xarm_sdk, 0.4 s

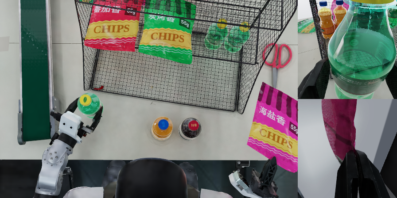R 111 -312 190, 85 -20 49, -48 10 87, 0. L 251 175 157, 88 -41 -22, -43 -90 -1, 61. Camera 79 7 995, 22 1 -97, 3 -100 0
right.set_servo_cartesian([110.6, -312.2, 189.8, 60.8, -0.7, 77.0])
right.set_gripper_position(0)
left.set_servo_cartesian([251.5, 174.9, 157.2, -177.7, -77.4, -27.5])
left.set_gripper_position(614)

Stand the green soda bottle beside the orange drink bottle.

right.set_servo_cartesian([104.0, -338.0, 138.5, 69.5, -0.7, 67.1])
left.set_servo_cartesian([227.4, 123.2, 136.3, -183.4, -77.3, -31.7])
left.set_gripper_position(456)
